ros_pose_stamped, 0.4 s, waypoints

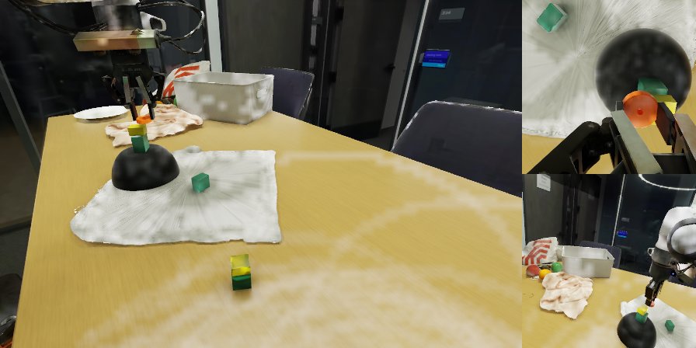R 507 266 167, 3 1 -100, -71 71 -1, 35. Camera 161 -338 334, 71 53 -46, 59 -80 -1
pose: {position: {x: 0.5072, y: 0.2663, z: 0.1672}, orientation: {x: -0.383, y: 0.923, z: -0.002, w: 0.013}}
gripper: {position: 0.0346}

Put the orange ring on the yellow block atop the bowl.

pose: {position: {x: 0.4978, y: 0.2856, z: 0.1673}, orientation: {x: -0.366, y: 0.930, z: -0.001, w: -0.004}}
gripper: {position: 0.0003}
